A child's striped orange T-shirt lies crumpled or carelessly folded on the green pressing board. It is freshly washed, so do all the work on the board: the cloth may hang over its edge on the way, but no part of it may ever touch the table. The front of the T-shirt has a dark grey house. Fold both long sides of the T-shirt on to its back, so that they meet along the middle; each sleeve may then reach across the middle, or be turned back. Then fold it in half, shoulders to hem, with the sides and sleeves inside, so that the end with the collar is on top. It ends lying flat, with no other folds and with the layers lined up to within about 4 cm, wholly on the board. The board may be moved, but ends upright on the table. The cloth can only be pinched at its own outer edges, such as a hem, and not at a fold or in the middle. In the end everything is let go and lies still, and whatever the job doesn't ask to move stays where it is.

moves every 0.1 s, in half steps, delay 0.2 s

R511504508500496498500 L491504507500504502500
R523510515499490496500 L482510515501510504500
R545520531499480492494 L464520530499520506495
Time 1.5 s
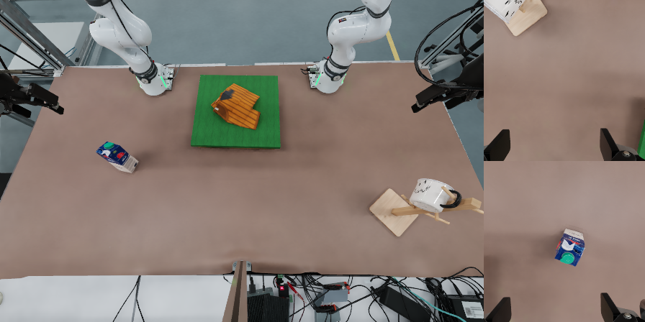C570 R358615327497600506401498489089e364565441 L625611326502600505400502491088e624565439

R566528547498472488494 L448526544498530510495
R569526554496470488494 L445526549498530510495
R573526564496468486495 L443524561496532511495
R575526569494466485495 L441524566494534511495
R575528569494466485495 L442526568492534511495
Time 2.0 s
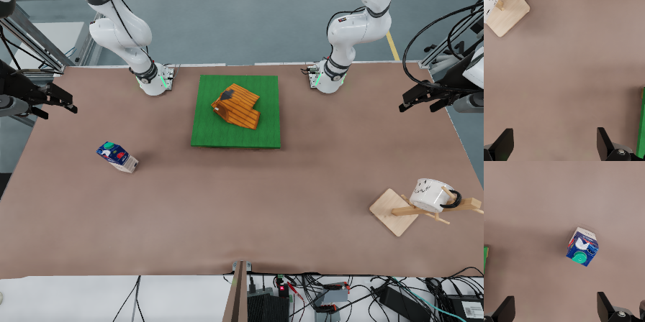C570 R367620332500600507403502475083e364564445 L618616330498600507400498505083e624564443

R578530571492466485494 L440528570492536511495
R578532573492466485495 L438530570492536511495
R578532571492466485495 L440530570492536513500
R578534571492466485495 L440530568490536514495
R578534571489464483495 L440532568490536514500
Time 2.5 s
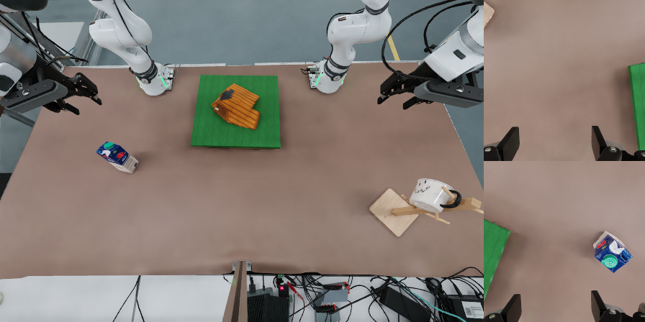C570 R381625342507600506411509456072e364563456 L608621339493600506404491527073e622564453

R575532567489466483495 L441530566490534512500
R575532569489466483495 L440530568490534512495
R575530569489466483495 L440530568488536514500
R575530567490466485495 L441528566488536514500
R575530567488466486494 L441528566488536514495
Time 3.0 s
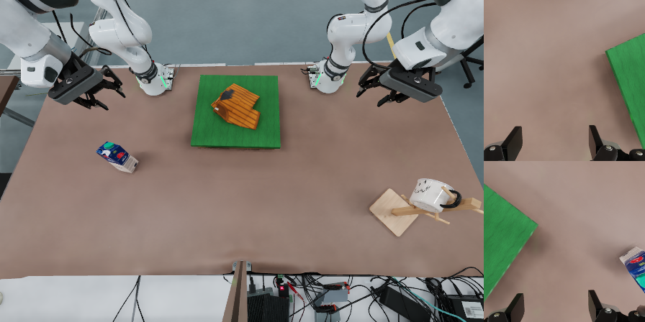C570 R395632352514599506423514437063e363564465 L596628348487599506413486547064e622564463

R577530569487466484495 L441528566486534512500
R575530567487466484495 L441528566486534512500
R575530567485466484495 L441528566486534512500
R575528567485466484495 L442528568486534514500
R573528566485468484495 L443528563486534514500
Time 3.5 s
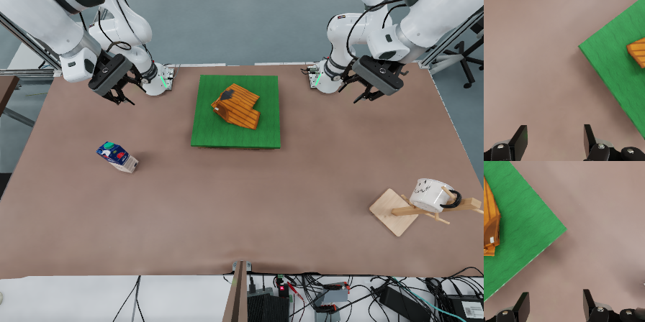C570 R409638362520598505440516422057e361565473 L586634358481598505426483565059e624565471

R573528568485466484495 L443528563484534515491
R573528568485466484495 L441528564484534515491
R571526566485468484495 L443526563484534513492
R571526566483468484494 L443526565484534513496
R573526566483468482495 L443526565484534513500
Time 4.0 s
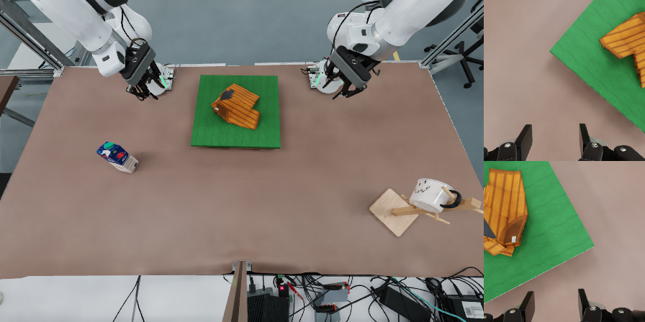C570 R423644372527596504459515410047e357567479 L574640367475597504443482580050e627567478

R571526564483468484495 L445526563482534515500
R571528564483468484495 L445526563482534515495
R571526564483468484495 L445526563482534515495
R568526562483468484495 L445524561482532513495
R566524563483470484500 L441526564480534515495
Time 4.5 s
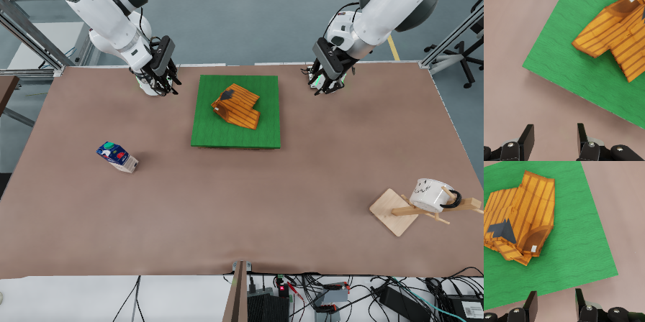C570 R438650382533594503479510403037e354568482 L563646376470595504463485591042e631569484

R564522559483470484500 L441526566480534515495
R553518553484474486500 L449524561480532513495
R536510539488482488495 L456520555482528513500
R521502529491488491495 L463514548484524513500
R511496519493494491495 L470510541485520510500
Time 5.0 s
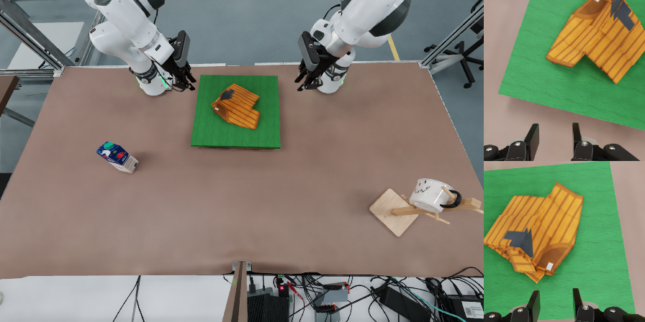C570 R449656391539592502497503400037e351569482 L552652386464593502483491598037e635570487

R506492515495496493500 L475506534487516510500
R506492515495496493500 L480504529487514510500
R504492516495496493500 L484500525489512508500
R504492514495496493500 L488498524489510508495
R502492512495498495500 L488498524491508507495
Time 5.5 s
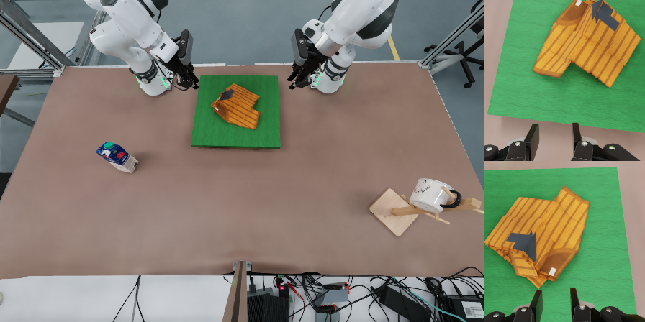C570 R451657392540592501500502400032e351569481 L547656390462592502493495600037e638571487

R502490512497498494500 L488498524491508507495
R502490512497498494500 L488498524491508507500
R500490512497500494500 L491496520491506507500
R500492510497500494500 L494492515493504507500
R497494509 L500490512493504507500
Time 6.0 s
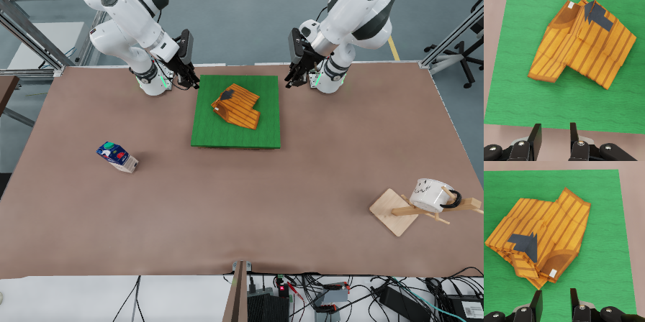C570 R452657393541591501500501400032e350569482 L544657392461592502498497600032e639571487

R497496505 L502490512495502507500
R498500502 L502490512495502507500
L502490512495502505500
R504502497 L504490510495502505500
R504502497 L503492508
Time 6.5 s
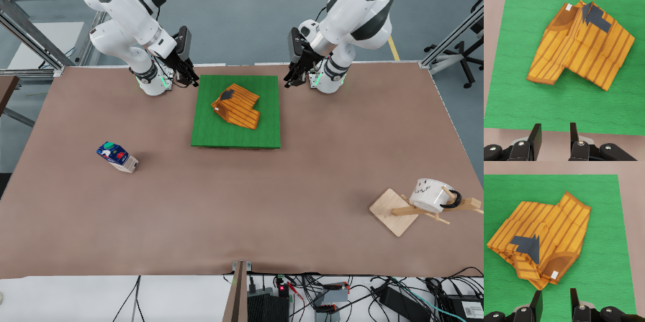C570 R451656394543590500500500400032e348570484 L544657393459591501499498600032e640572488

R504502497 L501496506
R504502497
R504502497
R504502497 L497502496
R504502497 L497502496
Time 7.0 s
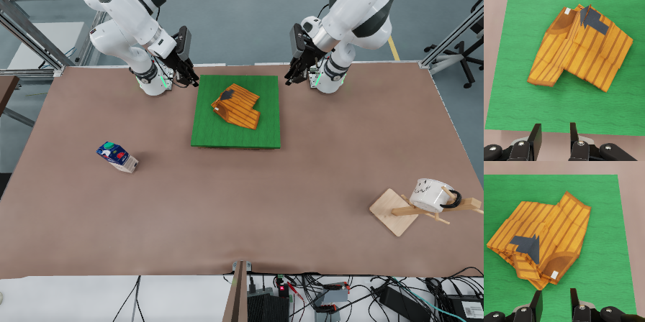C570 R451656394543590500500500400032e348570484 L545656395458591499499501600032e642574491

R504502497 L497502496
R504502497 L497502496
R504502497 L497502496
R504500497 L497502496
R504498497 L497502496
R504498497 L497502496
R504496497 L497502496
R504496497 L497502496
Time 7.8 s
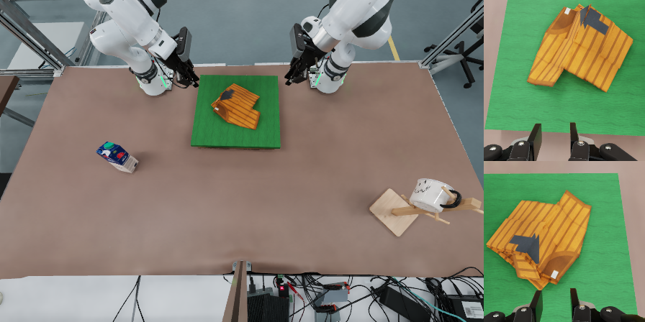C570 R451656394542591500500500400032e348570484 L545656394458591499499501600032e642574491

R502496500 L497500496
L497500496
L497498496
L497496496
L497496496
